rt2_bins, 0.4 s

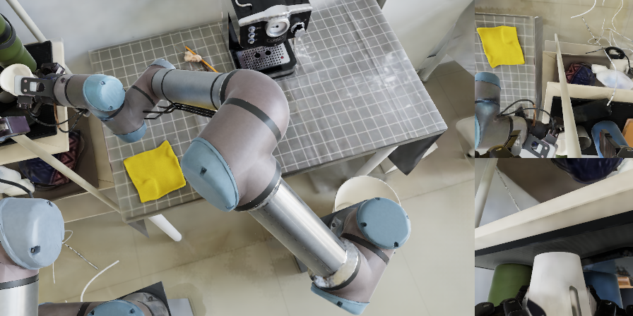R 635 379 947, 59 71 -39, -77 64 0, 67. L 377 357 1158, 48 0 -88, 3 100 1, 88. Camera -25 50 1743, 33 -13 -93, -36 -93 0

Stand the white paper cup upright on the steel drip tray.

0 108 104 142 128 128 124 178 128 128 128 128 128 128 0
